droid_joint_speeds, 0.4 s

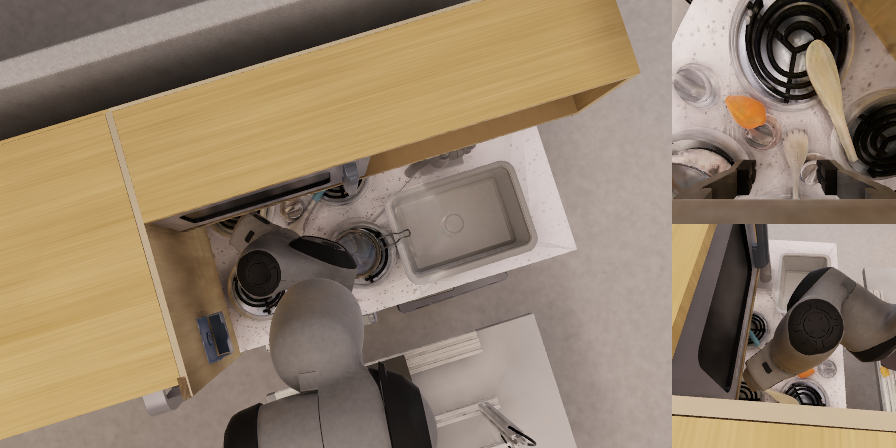R joints 4 20 -10 -148 -65 174 -25, 425 1 64, 16 -17 -97, 77 63 1, 53. Camera 348 -59 1348, 7 -2 -100, -29 -96 0

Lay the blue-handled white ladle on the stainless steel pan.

[-0.05, 0.07, 0.06, 0.09, 0.09, -0.02, -0.11, 0.33]
